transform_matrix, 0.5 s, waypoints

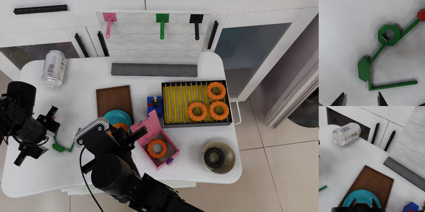R 337 143 185, 83 41 -38, 51 -83 21, 16. L 325 327 68, -1 0 -100, 90 -43 -1, 35. Camera 158 12 761, 38 0 -93, 1 -100 0
right matrix: 0.233 0.514 0.825 0.337 0.370 -0.832 0.414 0.143 0.900 0.209 -0.384 0.185; gripper: 0.016
left matrix: 0.432 0.902 -0.005 0.325 0.902 -0.432 0.005 0.327 0.002 -0.007 -1.000 0.068; gripper: 0.035

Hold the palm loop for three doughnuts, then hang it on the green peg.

right matrix: 0.235 0.513 0.826 0.338 0.367 -0.833 0.413 0.144 0.900 0.206 -0.384 0.184; gripper: 0.000
left matrix: 0.432 0.902 -0.004 0.325 0.902 -0.432 0.004 0.327 0.002 -0.006 -1.000 0.068; gripper: 0.034
